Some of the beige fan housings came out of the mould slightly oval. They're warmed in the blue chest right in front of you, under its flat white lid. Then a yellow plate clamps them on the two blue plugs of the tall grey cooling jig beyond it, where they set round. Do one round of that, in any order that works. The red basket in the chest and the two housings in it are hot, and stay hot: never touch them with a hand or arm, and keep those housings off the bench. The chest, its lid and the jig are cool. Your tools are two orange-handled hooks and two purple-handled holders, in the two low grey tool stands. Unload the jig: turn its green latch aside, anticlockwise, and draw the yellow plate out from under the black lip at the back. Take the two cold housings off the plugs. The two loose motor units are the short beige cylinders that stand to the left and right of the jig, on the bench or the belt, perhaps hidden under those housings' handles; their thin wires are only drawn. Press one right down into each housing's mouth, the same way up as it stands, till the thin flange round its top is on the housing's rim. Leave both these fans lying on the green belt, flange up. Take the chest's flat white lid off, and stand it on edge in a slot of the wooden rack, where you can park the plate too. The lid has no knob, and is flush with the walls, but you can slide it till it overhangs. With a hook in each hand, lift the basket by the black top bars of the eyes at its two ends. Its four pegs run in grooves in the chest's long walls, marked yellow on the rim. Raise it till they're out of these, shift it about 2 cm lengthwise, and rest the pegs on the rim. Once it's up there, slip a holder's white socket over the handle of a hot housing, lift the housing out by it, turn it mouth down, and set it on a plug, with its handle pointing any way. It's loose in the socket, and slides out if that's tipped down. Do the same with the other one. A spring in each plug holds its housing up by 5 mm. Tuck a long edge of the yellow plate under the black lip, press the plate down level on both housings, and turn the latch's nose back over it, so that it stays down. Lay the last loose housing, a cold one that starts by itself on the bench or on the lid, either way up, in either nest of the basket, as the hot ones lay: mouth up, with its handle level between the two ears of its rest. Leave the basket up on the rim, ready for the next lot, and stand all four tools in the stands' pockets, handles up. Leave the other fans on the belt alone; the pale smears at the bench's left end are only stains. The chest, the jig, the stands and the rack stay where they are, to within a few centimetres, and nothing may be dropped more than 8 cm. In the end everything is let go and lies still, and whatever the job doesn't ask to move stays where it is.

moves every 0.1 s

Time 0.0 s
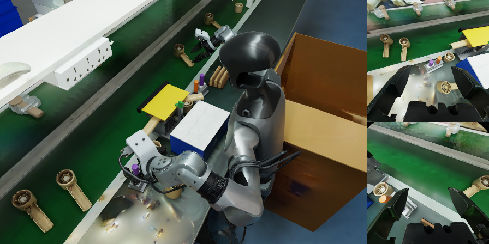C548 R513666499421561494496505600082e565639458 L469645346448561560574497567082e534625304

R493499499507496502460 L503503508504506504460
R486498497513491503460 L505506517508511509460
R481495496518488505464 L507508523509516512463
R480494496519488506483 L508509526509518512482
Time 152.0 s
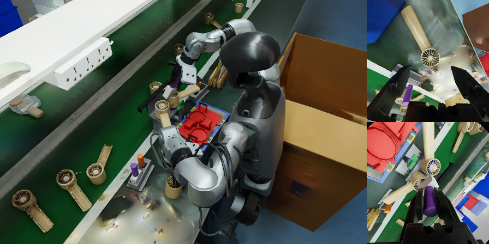C548 R493647429460591492411459482020e553606451 L495678351504599490530489405081e513621313

R497495503500501495490
R496488503500501495490
R497481504
R498486501
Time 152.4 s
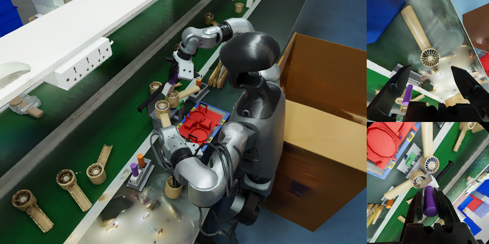C548 R491643430464593494409463483020e551605450 L495678351504599490530489405081e513621313

R499493501
hold
hold
hold
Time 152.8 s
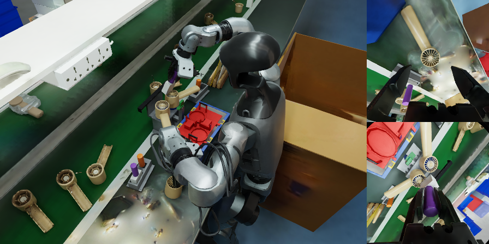C548 R491642430464593493409463483020e551605450 L495678351504599490530489405081e513621313

hold
R499506501
R498511501500500501490
R501517501
R506520501
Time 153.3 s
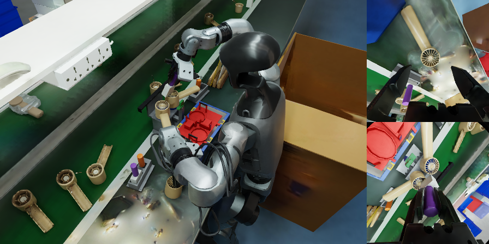C548 R492646430464593492409463483020e551606451 L495678351504599490530489405081e513621313

R507520502
R507520502
R506518502
R505517502
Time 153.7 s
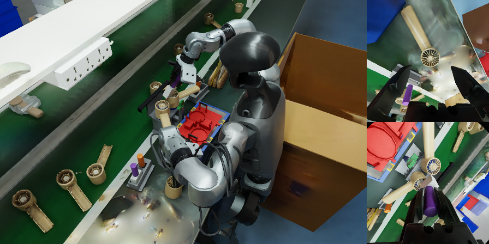C548 R493647430459591492411459482020e553607452 L495678351504599490530489405081e513621313

R501509503501500496490
R498501503500500496490
R497492503500501496490
R496485503
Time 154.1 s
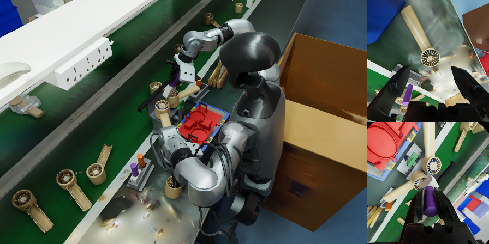C548 R492646430463593493409462482020e552606451 L495678351504599490530489405081e513621313

R497486502
R499493501
hold
hold
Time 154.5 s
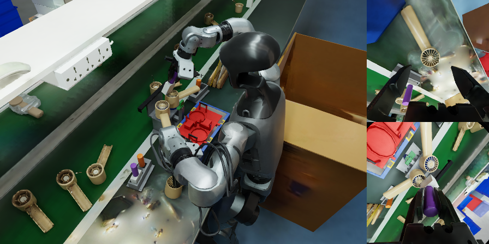C548 R491644431463593493409462483020e551605450 L495678351504599490530489405081e513621313

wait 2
R499493499
R497487497
R495501497
R495519497
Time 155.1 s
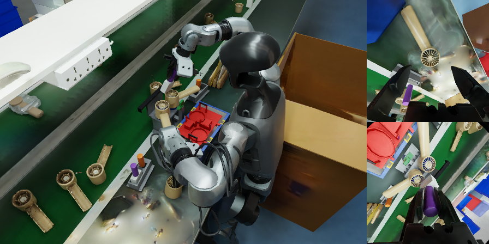C548 R490642430463593493409462483020e550605449 L495678351504599490530489405081e513621313

R497531498
R498531498
R498521499
R500513501
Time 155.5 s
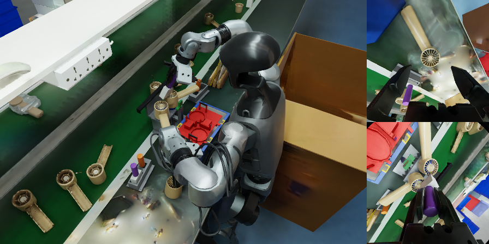C548 R489647428460592492410460483020e550607450 L495678351504599490530489405081e513621313

R504508503
R503501504500500497490
R502494504500500496490
R500489502
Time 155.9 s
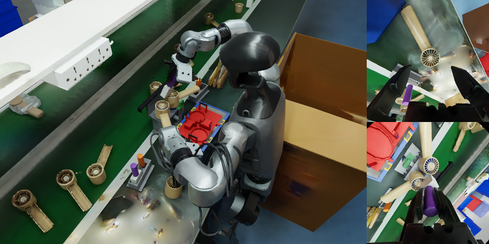C548 R490647429463593493409462483020e550606450 L495678351504599490530489405081e513621313

R500487500
R500492499
R500497499
hold
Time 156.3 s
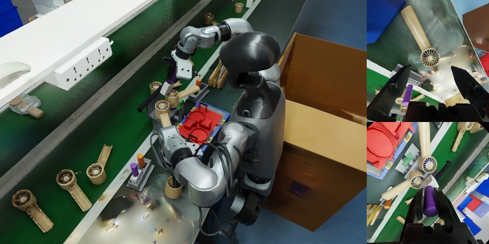C548 R490643430463593493409463483020e550605450 L495678351504599490530489405081e513621313

hold
R500504500
R501509501
R504517501
R507524502
R508527501
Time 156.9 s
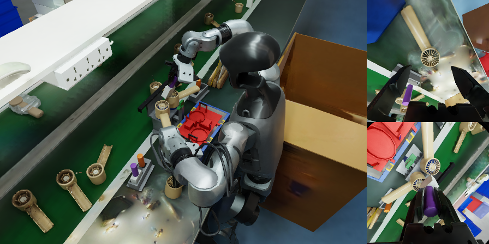C548 R491647429462592492410461482020e551607451 L495678351504599490530489405081e513621313

R507529501
R506528501
R505525501500500496490
R504516503500501493490
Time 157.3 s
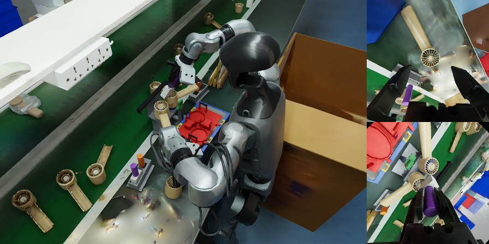C548 R491647429456590492412456481020e552607451 L495678351504599490530489405081e513621313

R501506503500501492490
R500496503500501492490
R497486503499501495490
R498487502
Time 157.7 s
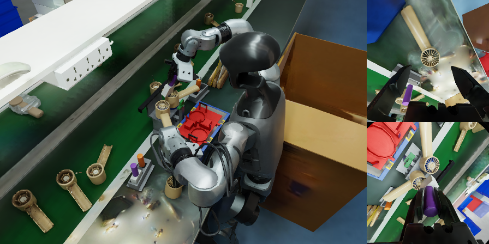C548 R491645430463593493409463482020e550606450 L495678351504599490530489405081e513621313

R498492500
hold
hold
hold
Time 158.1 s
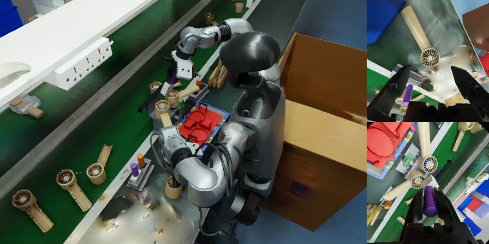C548 R490644430464593493409463483020e551606450 L495678351504599490530489405081e513621313

hold
R506498513496500504490
R511496527493500508490
R511497523493500507490
R511500519493498507490
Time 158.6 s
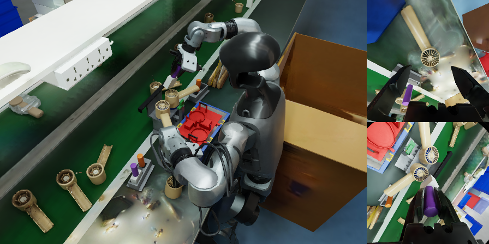C548 R494643439457589487411455487020e560608454 L495678351504599490530489405081e513621313

R514503523492499508490
R518504532490501510490
R511502517493499507490
R512504515493499507490
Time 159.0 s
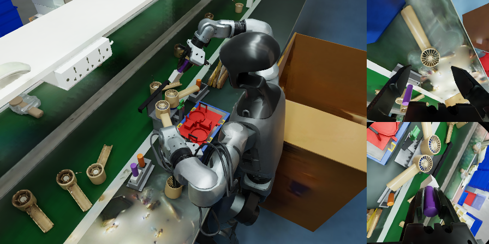C548 R499645448448583480416446494020e571611456 L495678351504599490530489405081e513621313

R516508519492501509490
R523512528491504510490
R515508515493501507490
R517508512493501507490
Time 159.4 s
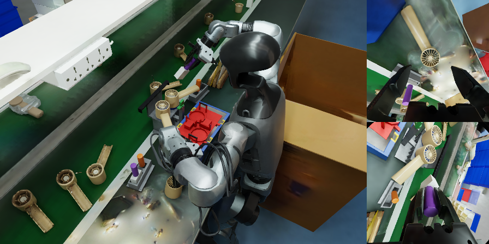C548 R505648457439576476422438502020e579613455 L495678351504599490530489405081e513621313

R522511514492503508490
R529515521490506509490
R519510511493503507490
R521510509492503507490
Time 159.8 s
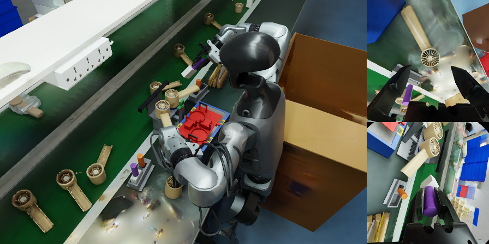C548 R513652463431567473429431511020e585613453 L495678351504599490530489405081e513621313

R527513509491505507490
R535518513489507507490
R535520506488507507490
R536522501486507506490
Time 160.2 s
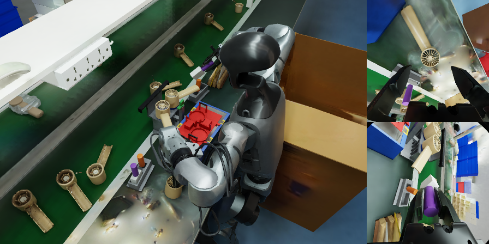C548 R524657466423557471437427525020e588613452 L495678351504599490530489405081e513621313

R532520497487506504490
R527523490484505503490
R523528483481504502490
R519525484484503500490
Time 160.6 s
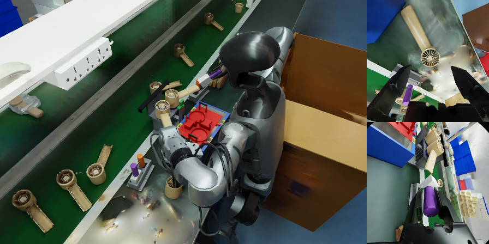C548 R532665462419547466442430541020e587615453 L495678351504599490530489405081e513621313

R515522485486502499490
R512520483487502499490
R504517484490501499490
R497511489494502498490
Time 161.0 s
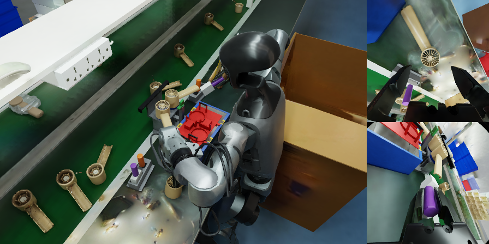C548 R533671457418541460443434549020e585618455 L495678351504599490530489405081e513621313

R491508492497502498490
R489507493498502498490
R491506495498502498490
R497501497498502498490
